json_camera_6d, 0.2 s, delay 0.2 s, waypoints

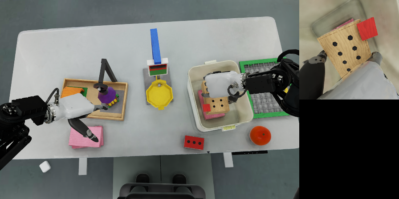R 249 -29 852, 11 16 98, -95 -26 15, 82, tips 53 70 228, 61 175 217, 11 109 168, -6 123 161, -22 138 155. L -181 83 755, 39 58 72, 18 -81 55, 91, tips -67 62 229, -74 178 214, -16 105 170, 1 120 164, 17 134 159. Camera 869, -5 -29 -96
{"right": {"position": [0.249, -0.029, 0.852], "rotation": [-0.282, 0.952, -0.120, -0.953, -0.264, 0.151], "gripper": 0.082, "thumb": [0.053, 0.070, 0.228], "index": [0.061, 0.175, 0.217], "middle": [0.011, 0.109, 0.168], "ring": [-0.006, 0.123, 0.161], "little": [-0.022, 0.138, 0.155]}, "left": {"position": [-0.181, 0.083, 0.755], "rotation": [-0.902, 0.087, 0.423, 0.181, -0.813, 0.553], "gripper": 0.091, "thumb": [-0.067, 0.062, 0.229], "index": [-0.074, 0.178, 0.214], "middle": [-0.016, 0.105, 0.170], "ring": [0.001, 0.120, 0.164], "little": [0.017, 0.134, 0.159]}}

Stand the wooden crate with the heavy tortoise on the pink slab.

{"right": {"position": [0.252, -0.027, 0.861], "rotation": [-0.300, 0.946, -0.121, -0.947, -0.280, 0.155], "gripper": 0.065, "thumb": [0.054, 0.070, 0.227], "index": [0.061, 0.175, 0.217], "middle": [0.011, 0.109, 0.168], "ring": [-0.006, 0.123, 0.161], "little": [-0.022, 0.138, 0.155]}, "left": {"position": [-0.181, 0.083, 0.755], "rotation": [-0.899, 0.087, 0.428, 0.183, -0.814, 0.551], "gripper": 0.094, "thumb": [-0.065, 0.062, 0.229], "index": [-0.074, 0.177, 0.215], "middle": [-0.016, 0.105, 0.170], "ring": [0.001, 0.120, 0.164], "little": [0.017, 0.134, 0.159]}}
